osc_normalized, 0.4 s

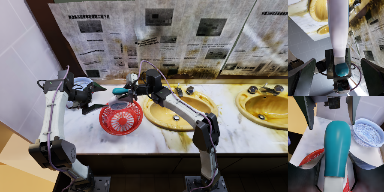R 355 147 320, -9 99 -7, 97 11 23, 35. L 333 225 326, 34 -63 -69, 94 17 31, 86. Camera -129 30 888, 65 -1 -76, -1 -100 1

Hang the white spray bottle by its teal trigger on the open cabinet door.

[-0.001, 0.002, 0.007, 0.000, 0.000, 0.000, 1.00, 0.000, 0.000, 0.000, 0.000, 0.000, 0.000, -1.00]
